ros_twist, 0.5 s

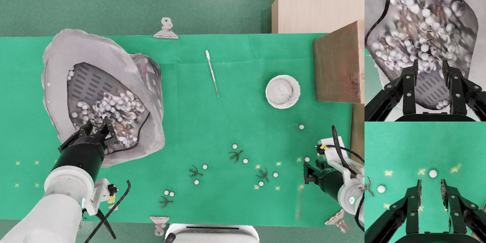R 426 -204 61, 3 0 -100, 21 -98 1, 29. L 552 360 239, 32 14 -94, -27 96 5, 37. Camera 625 126 889, -10 6 -99, 2 -100 -6

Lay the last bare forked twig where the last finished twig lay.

right_twist: {linear: {x: 0.002, y: -0.002, z: -0.003}, angular: {x: 0.00, y: 0.00, z: 0.00}}
right_gripper: {position: 0.030}
left_twist: {linear: {x: -0.002, y: 0.000, z: 0.001}, angular: {x: 0.00, y: 0.00, z: -0.01}}
left_gripper: {position: 0.042}
